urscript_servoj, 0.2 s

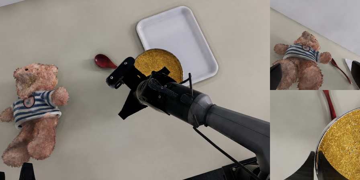R joints 41 101 -65 -8 44 15, 297 -66 106, 24 8 -97, 50 -86 5, 3. L joints 3 -2 1 -35 23 1, 177 260 192, 95 -17 -25, 0 -83 56, 99. Camera 153 -9 798, 22 -7 -97, -27 -96 1
servoj([0.7072, 1.7594, -1.1352, -0.1351, 0.7667, 0.2637]) # right
rq_move(247) # right
servoj([0.0606, -0.0310, 0.0234, -0.6091, 0.3945, 0.0174]) # left
rq_move(0) # left

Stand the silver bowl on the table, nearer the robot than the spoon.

servoj([0.9014, 1.7366, -1.0886, -0.1886, 0.7825, 0.4989]) # right
rq_move(255) # right
